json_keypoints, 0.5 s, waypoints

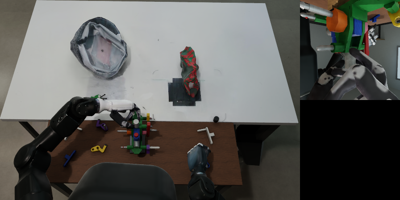R 371 -243 43, 15 -21 -97, 83 56 1, 22, tips -74 90 151, -80 135 161, -83 101 130, -110 121 131, -96 103 84. L 445 28 170, -63 -73 -27, 75 -66 1, 20, tips 65 99 154, 69 143 159, 74 111 130, 101 133 132, 88 112 84. Camera 28 -40 1102, 49 2 -87, 5 -100 1
{"right": {"points": [352.7, -218.2, 158.9, 353.5, -254.8, 42.7, 388.6, -231.1, 43.2], "thumb": [-74.2, 90.2, 151.2], "index": [-80.4, 134.9, 160.5], "middle": [-82.8, 101.5, 129.6], "ring": [-110.3, 120.9, 130.8], "little": [-96.5, 103.3, 84.4]}, "left": {"points": [521.2, 114.8, 203.3, 460.5, 14.5, 170.7, 430.3, 41.0, 170.2], "thumb": [64.9, 99.5, 153.7], "index": [68.9, 142.7, 158.8], "middle": [73.8, 110.9, 130.1], "ring": [101.2, 132.7, 132.2], "little": [88.4, 111.7, 83.6]}}

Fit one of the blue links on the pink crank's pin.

{"right": {"points": [354.8, -223.5, 137.4, 351.5, -261.7, 21.1, 391.8, -234.6, 21.2], "thumb": [-74.2, 90.9, 151.0], "index": [-80.3, 134.6, 160.4], "ring": [-110.3, 120.8, 130.8]}, "left": {"points": [521.2, 114.8, 203.3, 452.9, 21.2, 170.6, 437.9, 34.3, 170.3], "thumb": [65.1, 99.1, 153.8], "index": [68.8, 142.1, 158.6], "middle": [73.7, 110.9, 130.0]}}
